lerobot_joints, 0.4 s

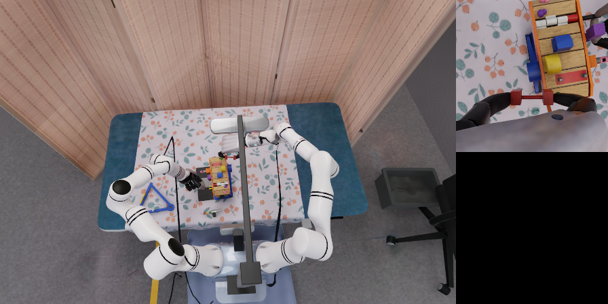R joints 78 -71 27 -54 5 -47 259, 446 3 246, -19 4 -98, 11 99 2, 50, tips -10 91 129, -21 131 150, -26 82 95, -39 82 75, -56 86 66. L joints -61 -66 -34 -78 -118 49 129, 333 135 151, -39 -89 -25, 51 2 -86, 7, tips 12 97 107, 37 114 136, 39 81 90, 54 82 79, 65 87 60. Camera -110 31 1359, 46 -1 -89, -7 -100 -2
{"right_j1.pos": 78.4, "right_j2.pos": -70.8, "right_j3.pos": 26.6, "right_j4.pos": -53.7, "right_j5.pos": 4.8, "right_j6.pos": -46.6, "right_j7.pos": 259.3, "right_grip.pos": 49, "right_thumb_x.pos": -9.9, "right_thumb_y.pos": 90.7, "right_thumb_z.pos": 128.9, "right_index_x.pos": -21.3, "right_index_y.pos": 131.0, "right_index_z.pos": 150.2, "right_middle_x.pos": -26.5, "right_middle_y.pos": 81.8, "right_middle_z.pos": 94.8, "right_ring_x.pos": -39.4, "right_ring_y.pos": 82.2, "right_ring_z.pos": 75.4, "right_little_x.pos": -56.5, "right_little_y.pos": 86.4, "right_little_z.pos": 66.4, "left_j1.pos": -60.8, "left_j2.pos": -65.6, "left_j3.pos": -34.5, "left_j4.pos": -78.0, "left_j5.pos": -118.1, "left_j6.pos": 49.0, "left_j7.pos": 128.6, "left_grip.pos": 7, "left_thumb_x.pos": 12.2, "left_thumb_y.pos": 96.9, "left_thumb_z.pos": 107.0, "left_index_x.pos": 37.5, "left_index_y.pos": 114.0, "left_index_z.pos": 136.3, "left_middle_x.pos": 38.9, "left_middle_y.pos": 81.3, "left_middle_z.pos": 89.9, "left_ring_x.pos": 54.2, "left_ring_y.pos": 82.1, "left_ring_z.pos": 78.7, "left_little_x.pos": 65.0, "left_little_y.pos": 87.1, "left_little_z.pos": 60.2}

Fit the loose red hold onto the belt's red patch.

{"right_j1.pos": 86.7, "right_j2.pos": -77.3, "right_j3.pos": 24.5, "right_j4.pos": -42.5, "right_j5.pos": 4.8, "right_j6.pos": -54.9, "right_j7.pos": 258.7, "right_grip.pos": 0, "right_thumb_x.pos": -9.9, "right_thumb_y.pos": 90.6, "right_thumb_z.pos": 129.0, "right_index_x.pos": -21.3, "right_index_y.pos": 130.9, "right_index_z.pos": 150.2, "right_middle_x.pos": -26.5, "right_middle_y.pos": 81.8, "right_middle_z.pos": 94.8, "right_ring_x.pos": -39.4, "right_ring_y.pos": 82.2, "right_ring_z.pos": 75.4, "right_little_x.pos": -56.5, "right_little_y.pos": 86.4, "right_little_z.pos": 66.4, "left_j1.pos": -60.8, "left_j2.pos": -65.6, "left_j3.pos": -34.5, "left_j4.pos": -78.0, "left_j5.pos": -118.1, "left_j6.pos": 49.0, "left_j7.pos": 128.6, "left_grip.pos": 0, "left_thumb_x.pos": 12.5, "left_thumb_y.pos": 96.7, "left_thumb_z.pos": 107.8, "left_index_x.pos": 37.4, "left_index_y.pos": 113.5, "left_index_z.pos": 136.1, "left_middle_x.pos": 38.9, "left_middle_y.pos": 81.3, "left_middle_z.pos": 89.9, "left_ring_x.pos": 54.2, "left_ring_y.pos": 82.1, "left_ring_z.pos": 78.6, "left_little_x.pos": 65.0, "left_little_y.pos": 87.1, "left_little_z.pos": 60.2}
